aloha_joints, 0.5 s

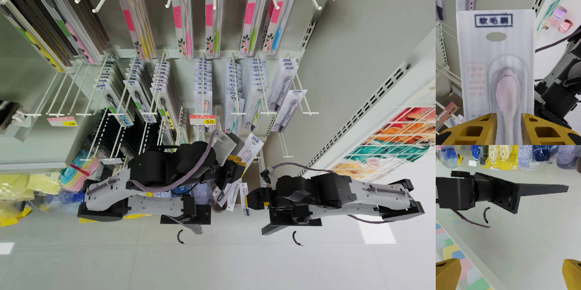R joints 88 33 44 -56 1 79, 9 -32 697, 4 70 -71, 17 -71 -68, 80. L joints -81 43 77 -63 -14 -27, 70 35 877, 37 -81 -46, -80 -53 29, 17. Camera -158 92 1382, 49 1 -87, 1 -100 0
[-1.415, 0.753, 1.351, -1.094, -0.239, -0.465, 0.18, 1.532, 0.580, 0.762, -0.981, 0.021, 1.377, 0.85]

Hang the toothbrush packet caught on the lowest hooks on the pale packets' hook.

[-1.396, 0.796, 1.400, -0.916, -0.223, -0.265, 0.02, 1.715, 0.724, 0.572, -0.842, 0.199, 1.540, 0.86]
